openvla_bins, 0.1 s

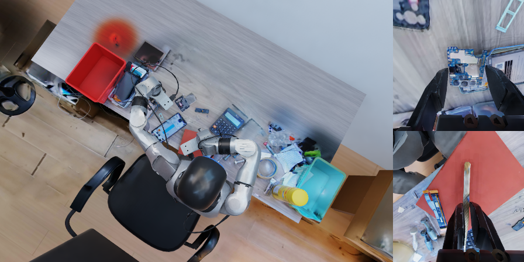R 18 63 1149, -8 21 97, -41 -90 16, 8. L -175 -151 1225, 2 20 98, -73 68 -12, 49. Camera 1218, 0 -15 -99

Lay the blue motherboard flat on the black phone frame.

126 126 129 128 128 131 2 128 128 127 128 128 128 114
